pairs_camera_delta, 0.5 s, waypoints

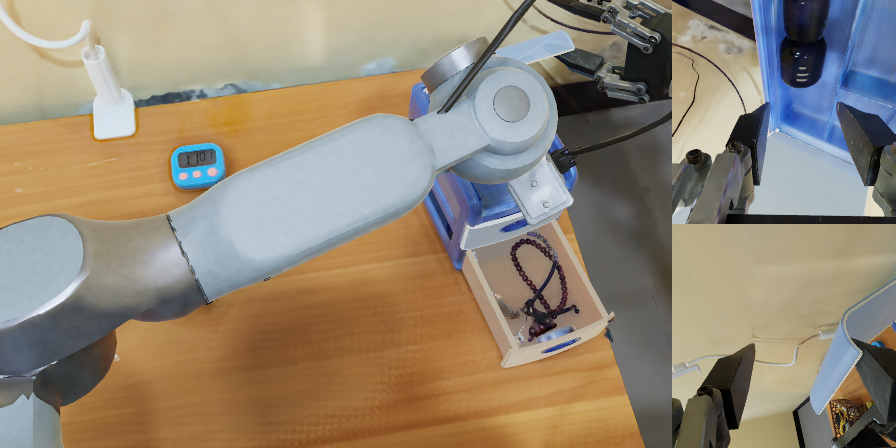R 215 -195 812, -79 -41 46, 17 57 80, 62. L 194 -110 908, 26 -11 96, -82 49 28, 44. Camera 943, 0 -47 -88

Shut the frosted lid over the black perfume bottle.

R: position x=+0 y=+0 z=+0 grip=-1 | L: position x=-35 y=+23 z=-26 rotation rx=-0.2 ry=-0.2 rz=+0.1 grip=+57
